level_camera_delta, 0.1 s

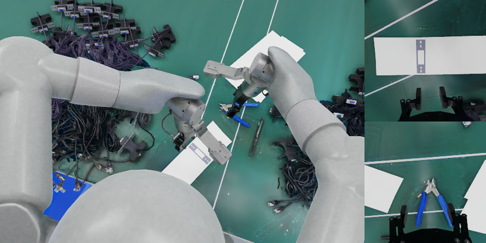R 164 965 435, -21 97 8, 36 0 93, 69. L 16 947 305, 5 100 -3, -67 2 -74, 32. Camera 1044, 0 93 36, 100 0 0

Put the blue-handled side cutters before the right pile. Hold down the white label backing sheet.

R511511504500500499501 L522518493503504503501
